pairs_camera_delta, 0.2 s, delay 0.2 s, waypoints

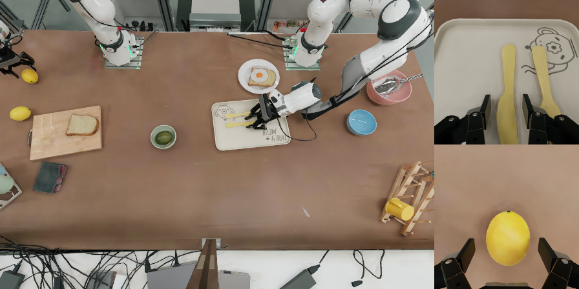R -1006 -376 1157, 4 42 91, -87 46 -18, 88. L 156 -111 1109, -72 30 62, -12 -94 32, 44. Camera 1035, 1 -33 -95

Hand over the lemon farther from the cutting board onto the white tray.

R: position x=-3 y=+5 z=+22 rotation rx=+0.6 ry=+0.2 rz=-0.3 grip=+1 | L: position x=+20 y=-11 z=-33 rotation rx=+0.0 ry=-0.1 rz=-0.3 grip=-1
